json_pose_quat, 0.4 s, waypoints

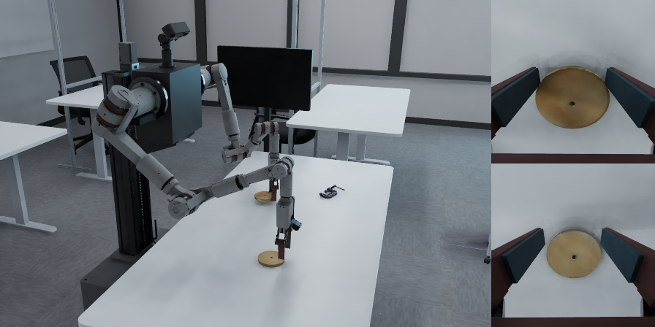R 592 -322 41, 1 0 -100, 1 -100 0, 66. L 405 149 18, -1 0 -100, 41 -91 -1, 76. Camera 954 -1671 865, -33 88 -34, 94 35 0
{"right": {"position": [0.592, -0.322, 0.041], "rotation": [0.000, -1.000, -0.006, -0.003], "gripper": 0.066}, "left": {"position": [0.405, 0.149, 0.018], "rotation": [0.002, -0.977, -0.211, 0.006], "gripper": 0.076}}

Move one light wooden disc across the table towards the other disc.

{"left": {"position": [0.470, 0.029, 0.017], "rotation": [0.002, -0.998, -0.063, 0.006], "gripper": 0.066}}
